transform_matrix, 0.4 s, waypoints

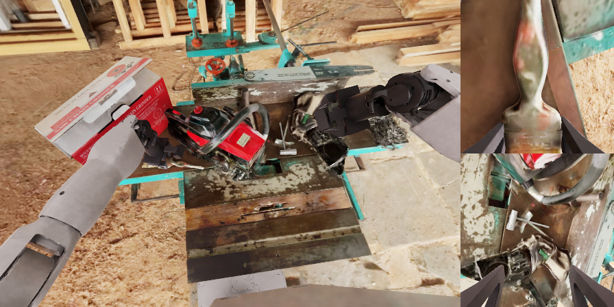R 493 -238 310, 40 29 -87, 87 19 46, 59. L 583 247 11, -6 -17 -98, -95 31 0, 46. Base. Head -8 61. Camera 168 54 788, 47 -6 -88, -13 -99 0
right matrix: -0.294 0.866 0.405 0.493 0.940 0.185 0.286 -0.238 0.173 0.465 -0.868 0.310; gripper: 0.059
left matrix: -0.303 -0.951 -0.058 0.583 -0.936 0.308 -0.171 0.247 0.181 0.002 -0.984 0.011; gripper: 0.046
base: 0.000 0.000 0.000
head: -0.141 1.071

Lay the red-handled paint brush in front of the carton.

right gripper: 0.060
left matrix: -0.304 -0.951 -0.055 0.585 -0.936 0.308 -0.172 0.247 0.180 -0.001 -0.984 0.011; gripper: 0.001
head: -0.141 1.072
